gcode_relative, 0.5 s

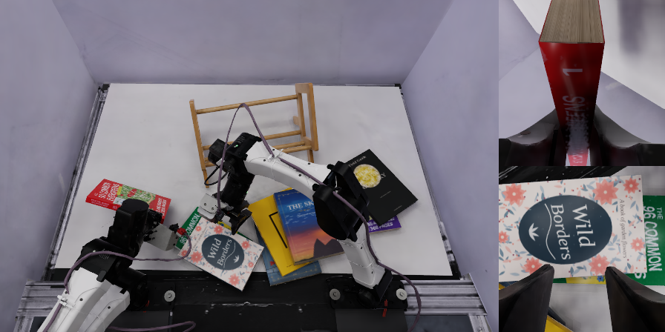R 162 73 107, -63 40 -67, 54 84 0, 52. L 209 317 131, 75 7 -66, -64 36 -68, 16. Camera -157 14 953, 51 -1 -86, -1 -100 0

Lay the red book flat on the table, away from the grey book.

T1 G91 G1 X0.1 Y-0.3 Z-0.4 A0.0 B0.0 C0.0 S51.6
T2 G91 G1 X49.0 Y19.7 Z-14.4 A-3.0 B-5.3 C4.4 S0.0
